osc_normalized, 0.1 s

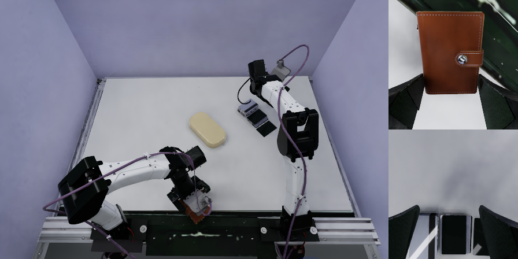R 550 -306 102, 50 -61 -62, -77 -64 0, 86. L 98 47 53, -41 -34 -85, -64 77 -1, 74. Camera -124 9 885, 53 3 -84, 1 -100 -2

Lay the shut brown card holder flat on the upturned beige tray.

[0.000, 0.000, 0.000, 0.000, 0.000, 0.000, -1.00, 0.084, -0.011, 0.021, -0.002, 0.000, 0.070, -0.36]
